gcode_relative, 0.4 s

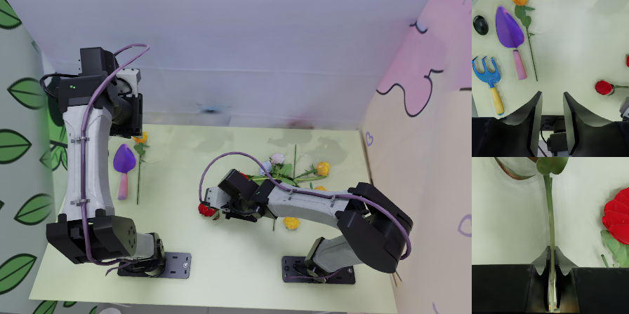R 161 -23 19, 24 30 -92, 97 -13 21, 4. L 268 269 269, 48 0 -88, 0 -100 0, 26. Camera -157 0 870, 52 1 -86, 3 -100 0

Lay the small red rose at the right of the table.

T1 G91 G1 X-11.0 Y1.5 Z59.4 A0.1 B-0.1 C-0.1 S0.0
T2 G91 G1 X0.0 Y0.0 Z0.0 A0.0 B0.0 C0.0 S25.9
